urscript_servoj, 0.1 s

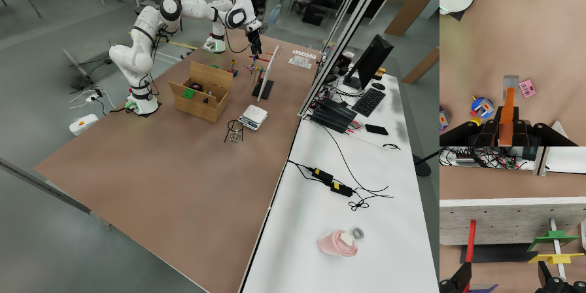R joints -90 -57 121 -69 27 127 38, 545 104 260, 52 2 -86, 10 -99 3, 88. L joints -26 -42 6 -149 2 111 -146, 328 416 336, 6 -8 -100, 82 57 0, 15. Camera 847 -1159 868, -23 55 -81, 88 47 7
servoj([-1.5754, -0.9878, 2.1063, -1.1957, 0.4735, 2.2153, 0.6698]) # right
rq_move(0) # right
servoj([-0.4598, -0.7302, 0.1088, -2.5943, 0.0405, 1.9387, -2.5508]) # left
rq_move(212) # left

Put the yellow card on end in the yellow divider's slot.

servoj([-1.7855, -0.8990, 2.2188, -1.1032, 0.5705, 1.9609, 0.4882]) # right
rq_move(255) # left
